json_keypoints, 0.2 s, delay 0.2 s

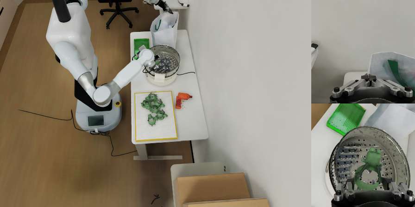R 541 -84 293, 22 56 -80, 86 28 43, 58. L 730 433 301, 73 1 -68, -1 -100 -3, 3. Camera 469 -1011 1415, 4 45 -89, 100 -8 0
{"right": {"points": [514.9, -150.9, 388.9, 507.8, -95.0, 276.0, 574.7, -72.7, 309.8]}, "left": {"points": [642.7, 431.9, 382.8, 730.0, 422.0, 300.2, 730.3, 444.9, 301.0]}}

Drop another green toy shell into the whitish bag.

{"right": {"points": [524.2, -53.9, 388.7, 538.9, 34.9, 307.2, 572.3, 36.0, 322.7]}, "left": {"points": [642.7, 431.9, 383.0, 730.0, 423.5, 300.4, 730.3, 443.4, 301.1]}}
